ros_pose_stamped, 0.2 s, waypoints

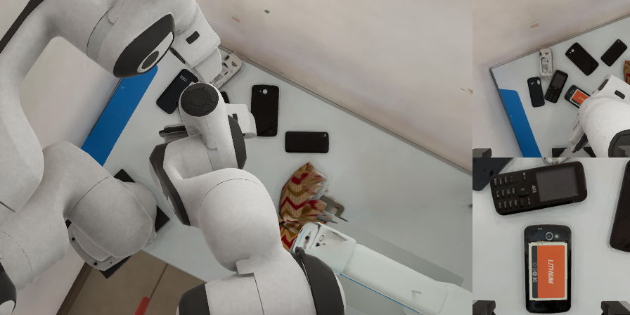R 256 195 123, -3 -8 -100, 80 -60 2, 68. L 295 305 447, -2 0 -100, -3 -100 0, 78. Camera 132 -24 1387, 11 12 -99, 72 -69 -1
right_pose: {position: {x: 0.2558, y: 0.1950, z: 0.1235}, orientation: {x: 0.893, y: 0.448, z: -0.029, w: 0.028}}
right_gripper: {position: 0.0685}
left_pose: {position: {x: 0.2951, y: 0.3049, z: 0.4475}, orientation: {x: -1.000, y: 0.013, z: 0.009, w: 0.001}}
left_gripper: {position: 0.0780}

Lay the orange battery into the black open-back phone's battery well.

right_pose: {position: {x: 0.2499, y: 0.1868, z: 0.1254}, orientation: {x: 0.888, y: 0.456, z: -0.046, w: 0.025}}
right_gripper: {position: 0.0681}
left_pose: {position: {x: 0.2952, y: 0.3053, z: 0.4483}, orientation: {x: -1.000, y: 0.013, z: 0.010, w: 0.001}}
